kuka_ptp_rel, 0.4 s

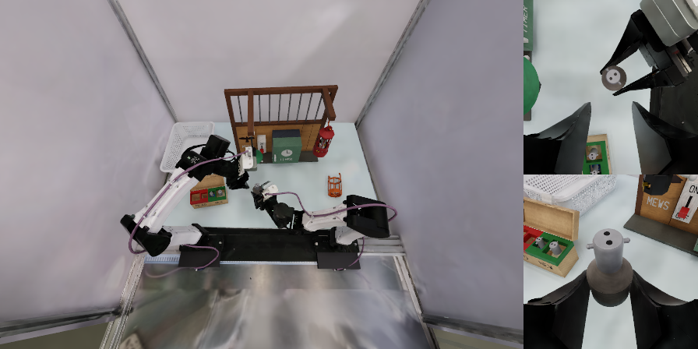R joints 79 85 31 52 44 2, 189 48 188, 83 56 -3, 56 -83 -1, 40. L joints -35 72 81 -63 35 41, 186 84 286, 8 -75 -65, -100 -7 -5, 46. Camera -180 7 961, 50 2 -86, 1 -100 -2

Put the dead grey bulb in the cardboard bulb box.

R: GRIP(0.0)
L: PTP_REL {A1 -0.08, A2 0.50, A3 0.48, A4 -0.54, A5 -0.06, A6 0.24}
L: GRIP(46.0)
